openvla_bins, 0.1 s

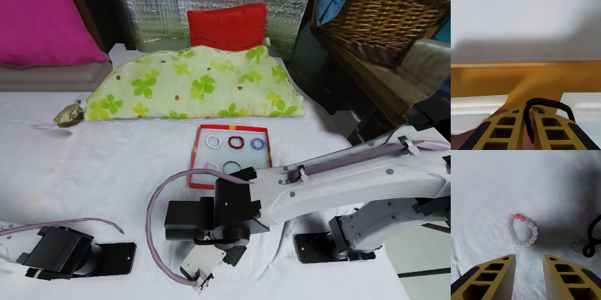R -11 225 440, -10 62 78, -78 -53 33, 26. L -818 166 413, -32 68 66, -48 -72 51, 6. Camera 542, 4 -62 -78

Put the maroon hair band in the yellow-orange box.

128 128 128 128 128 128 72 128 128 128 128 128 128 0
